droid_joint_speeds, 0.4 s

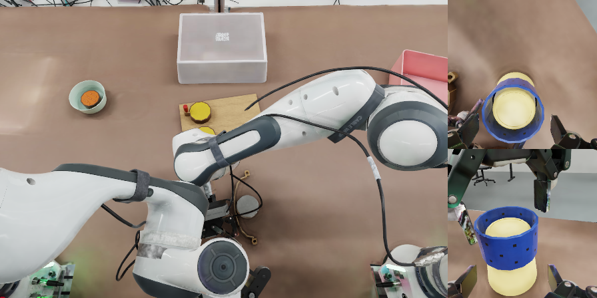R joints 30 63 42 -92 10 102 -131, 33 12 41, -87 -23 -43, -26 97 1, 84. L joints -55 18 -34 -130 14 142 29, 7 8 97, -2 3 -100, -78 63 3, 84. Camera 19 -15 867, 37 1 -93, 0 -100 0

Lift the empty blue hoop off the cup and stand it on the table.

[0.00, 0.00, 0.01, -0.07, 0.00, 0.07, 0.00, 0.00, -0.01, 0.00, 0.00, 0.00, 0.00, 0.01, -0.01, 0.00]
